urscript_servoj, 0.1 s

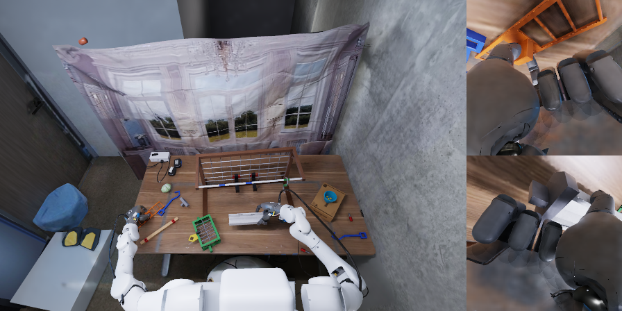R joints -49 -45 -26 -127 -30 -31 54, 441 -79 119, -32 29 -90, -94 -3 33, 61, tips -58 -134 232, -57 -213 233, -17 -147 130, 6 -146 128, 25 -145 122. L joints 54 60 16 -59 6 -5 1, 534 612 24, 19 -18 -97, 66 76 -1, 10, tips -73 155 215, -75 173 216, -37 148 124, -17 150 124, 3 154 118. Camera -89 39 1346, 63 2 -77, 0 -100 -3
servoj([-0.8542, -0.7845, -0.4488, -2.2132, -0.5255, -0.5340, 0.9445]) # right
rq_move(91) # right
set_thumb([-0.058, -0.134, 0.232]) # right
set_index([-0.057, -0.213, 0.233]) # right
set_middle([-0.017, -0.147, 0.130]) # right
set_ring([0.006, -0.146, 0.128]) # right
set_little([0.025, -0.145, 0.122]) # right
servoj([0.9418, 1.0436, 0.2808, -1.0345, 0.1003, -0.0828, 0.0162]) # left
rq_move(228) # left
set_thumb([-0.073, 0.155, 0.215]) # left
set_index([-0.075, 0.173, 0.216]) # left
set_middle([-0.037, 0.148, 0.124]) # left
set_ring([-0.017, 0.150, 0.124]) # left
set_little([0.003, 0.154, 0.118]) # left

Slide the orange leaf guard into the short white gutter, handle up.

rq_move(204) # right
servoj([1.0408, 1.1328, 0.1993, -1.1854, 0.0335, -0.0029, -0.0120]) # left
rq_move(255) # left
